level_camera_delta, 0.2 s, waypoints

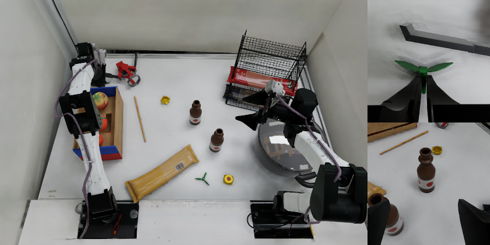R 213 744 479, -92 9 39, 40 0 92, 80. L -372 929 724, -1 87 49, 100 2 -2, 7. Camera 951, 1 87 49, 100 -1 0

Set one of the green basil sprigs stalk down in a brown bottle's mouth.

R500500500500500500499 L500465502502500500493
